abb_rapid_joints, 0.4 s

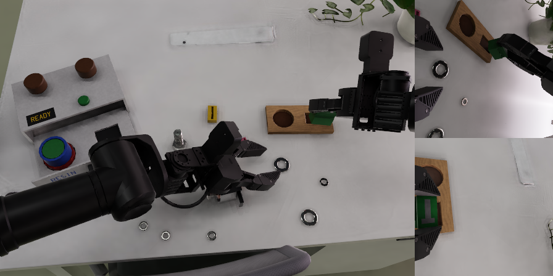R joints -64 -61 72 -97 -122 30 -45, 568 -272 74, 50 10 -86, -10 -98 -17, 48. L joints -67 35 -94 -96 63 17 -4, 453 -122 48, 27 -78 -56, -94 -34 2, 56. Camera 147 37 767, 47 -4 -88, -8 -100 0
T_ROB_R: MoveAbsJ [-63.6,-61.3,72.2,-96.7,-122.1,30.0,-45.4], vmax, fine, tool0;
T_ROB_R: g_MoveTo 47.7;
T_ROB_L: MoveAbsJ [-66.7,34.9,-94.2,-96.2,63.5,17.3,-3.8], vmax, fine, tool0;
T_ROB_L: g_MoveTo 55.9;

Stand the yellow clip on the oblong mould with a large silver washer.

T_ROB_R: g_MoveTo 3.8;
T_ROB_L: MoveAbsJ [-67.0,33.9,-94.7,-95.7,63.0,18.0,-3.6], vmax, fine, tool0;
T_ROB_L: g_MoveTo 54.8;
